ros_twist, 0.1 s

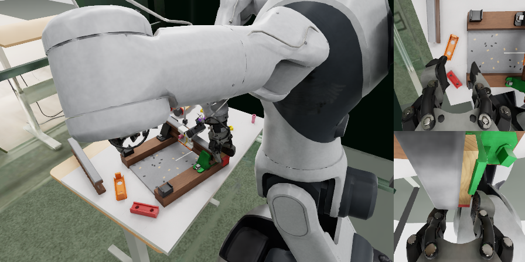R 165 70 101, -25 6 -97, -19 -98 -1, 40. L 392 286 216, 48 -13 -87, -25 -97 0, 37. Camera -114 660 698, 44 -67 -60, -83 -55 0

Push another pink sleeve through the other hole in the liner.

right_twist: {linear: {x: 0.000, y: 0.000, z: 0.000}, angular: {x: 0.00, y: 0.00, z: 0.00}}
right_gripper: {position: 0.041}
left_twist: {linear: {x: 0.000, y: 0.000, z: 0.000}, angular: {x: 0.00, y: 0.00, z: 0.00}}
left_gripper: {position: 0.037}
